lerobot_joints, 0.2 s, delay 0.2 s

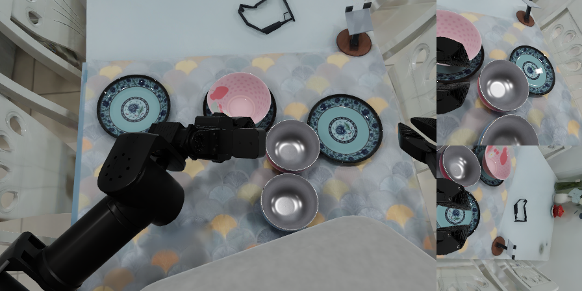R joints 21 -13 -30 -154 1 71 46, 387 -335 238, 80 21 -56, 28 -96 3, 22. L joints -26 23 -50 -109 -30 36 -56, 440 -68 109, 27 -60 -75, -90 10 -42, 23. Camera 146 28 870, 34 -3 -94, -8 -100 0
{"right_j1.pos": 20.7, "right_j2.pos": -13.1, "right_j3.pos": -30.3, "right_j4.pos": -153.7, "right_j5.pos": 0.6, "right_j6.pos": 70.8, "right_j7.pos": 46.1, "right_grip.pos": 24, "left_j1.pos": -25.6, "left_j2.pos": 23.5, "left_j3.pos": -50.0, "left_j4.pos": -109.0, "left_j5.pos": -29.6, "left_j6.pos": 35.8, "left_j7.pos": -55.7, "left_grip.pos": 24}

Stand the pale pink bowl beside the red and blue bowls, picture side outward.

{"right_j1.pos": 20.7, "right_j2.pos": -13.1, "right_j3.pos": -30.3, "right_j4.pos": -153.7, "right_j5.pos": 0.6, "right_j6.pos": 70.8, "right_j7.pos": 46.1, "right_grip.pos": 24, "left_j1.pos": -24.6, "left_j2.pos": 23.5, "left_j3.pos": -47.9, "left_j4.pos": -107.2, "left_j5.pos": -30.3, "left_j6.pos": 34.8, "left_j7.pos": -52.9, "left_grip.pos": 25}
